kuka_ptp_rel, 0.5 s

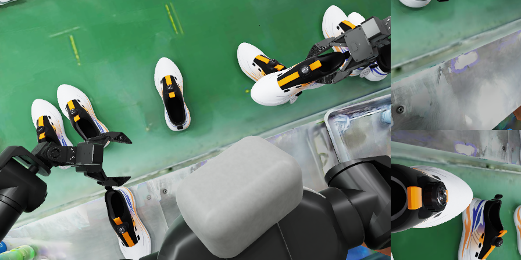R joints 24 -67 -26 -100 -26 -2 90, 321 -370 232, 0 71 -70, 100 0 1, 61. L joints -112 83 -141 -119 30 -6 -55, 259 196 162, -24 -65 -72, -94 35 1, 92. Camera 143 44 1113, 14 -5 -99, -34 -94 0

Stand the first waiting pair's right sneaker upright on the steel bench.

R: PTP_REL {A1 0.86, A2 -5.87, A3 5.40, A4 0.38, A5 -3.59, A6 -7.45, A7 -1.12}
R: GRIP(20.1)
L: PTP_REL {A1 -0.04, A2 2.58, A3 0.29, A4 -5.75, A5 2.00, A6 9.14, A7 6.53}
L: GRIP(92.3)
